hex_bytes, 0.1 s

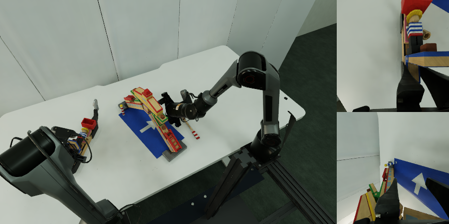R -25 716 599, -57 61 55, 39 79 -47, 73. L -372 724 368, 2 91 42, 98 6 -18, 31. Camera 804, 0 78 63, 100 0 0

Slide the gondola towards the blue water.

8008008008008008004217FF801807800800800FFF
